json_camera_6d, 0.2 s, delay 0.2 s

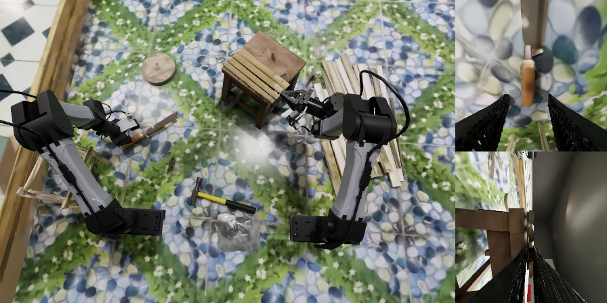R 216 -220 796, -88 -45 15, -4 -24 -97, 11. L -472 -70 975, 11 19 98, 56 80 -21, 60. Camera 1005, -2 -22 -97
{"right": {"position": [0.216, -0.220, 0.796], "rotation": [-0.469, 0.861, -0.198, -0.041, -0.245, -0.969], "gripper": 0.011}, "left": {"position": [-0.472, -0.070, 0.975], "rotation": [0.819, -0.573, 0.019, 0.563, 0.798, -0.213], "gripper": 0.060}}

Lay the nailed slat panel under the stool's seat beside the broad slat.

{"right": {"position": [0.227, -0.207, 0.791], "rotation": [-0.469, 0.860, -0.199, -0.033, -0.243, -0.970], "gripper": 0.000}, "left": {"position": [-0.472, -0.070, 0.975], "rotation": [0.819, -0.573, 0.019, 0.563, 0.799, -0.213], "gripper": 0.061}}
